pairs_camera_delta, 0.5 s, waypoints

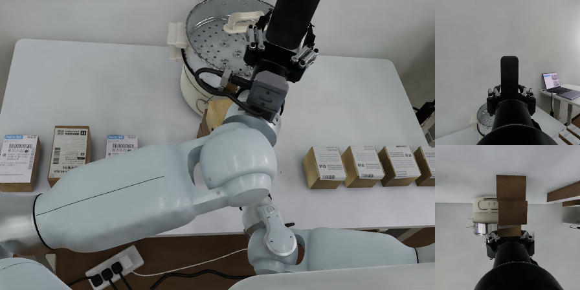R 29 -37 937, -26 -83 49, -95 14 -27, 82. L 118 -202 678, 32 -77 55, 93 36 -5, 62. Camera 915, 16 -53 -83

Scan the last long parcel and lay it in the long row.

R: position x=-3 y=-5 z=+3 rotation rx=+0.0 ry=+0.0 rz=-0.1 grip=+1 | L: grip=-41
